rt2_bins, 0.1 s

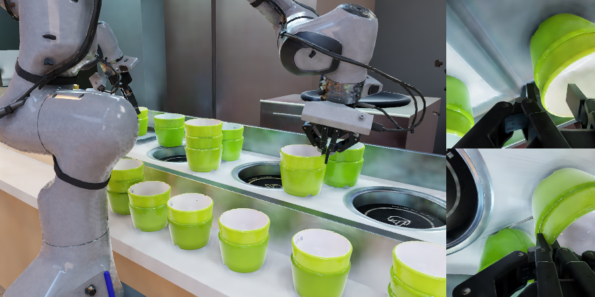R 507 -588 91, 29 24 -93, -29 94 16, 6. L 599 220 109, 42 -1 -91, 44 88 19, 40. Camera -308 -920 345, 76 60 -27, 62 -79 0

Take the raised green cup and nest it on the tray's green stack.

0 128 128 136 128 128 128 255 124 126 138 128 128 127 140
